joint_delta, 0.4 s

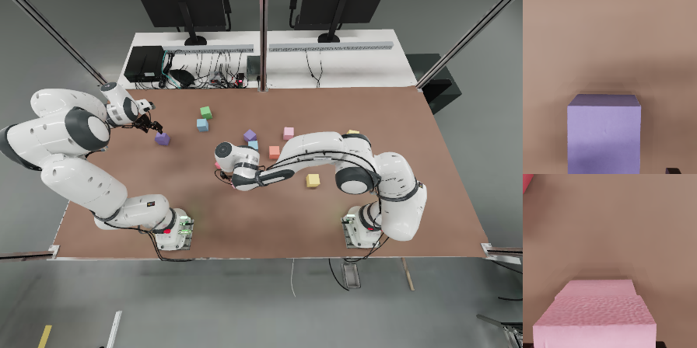R joints 58 44 20 -80 -17 122 81, 216 168 95, 0 0 -100, 1 -100 0, 72. L joints 11 13 5 -127 -2 142 25, 524 690 111, 0 0 -100, -11 -99 0, 86. Camera -110 30 1031, 36 0 -93, -1 -100 0

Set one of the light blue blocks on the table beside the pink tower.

R497485504501505484497514 L501495500495500502500500
